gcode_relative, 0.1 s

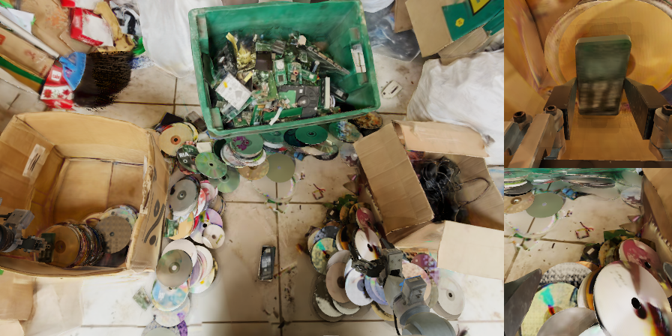R 298 -223 211, 79 10 -60, 14 -99 2, 101. L 310 676 185, 5 -16 -99, -16 -98 15, 40. Camera 148 196 1158, 37 -9 -92, -4 -100 9

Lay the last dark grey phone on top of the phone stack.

T2 G91 G1 X1.0 Y-7.8 Z15.0 A-0.1 B0.0 C-0.6 S0.0
